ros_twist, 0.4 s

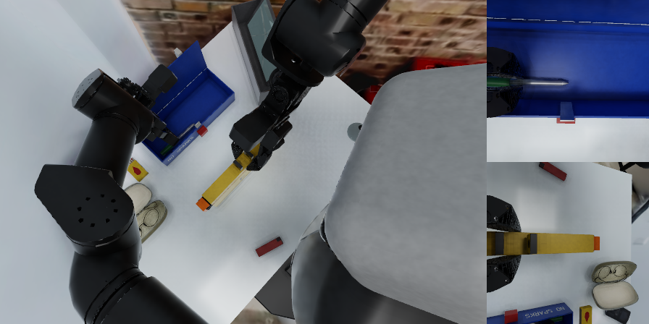R 278 -1 147, 0 51 -86, 100 1 1, 30. L 482 70 21, -25 -16 -95, -97 0 25, 8. Camera 183 100 854, 13 -14 -98, -72 -69 0

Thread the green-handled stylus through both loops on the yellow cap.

right_twist: {linear: {x: 0.000, y: 0.000, z: 0.000}, angular: {x: 0.00, y: 0.00, z: 0.00}}
right_gripper: {position: 0.000}
left_twist: {linear: {x: 0.036, y: -0.045, z: -0.004}, angular: {x: 0.02, y: -0.56, z: 0.03}}
left_gripper: {position: 0.000}
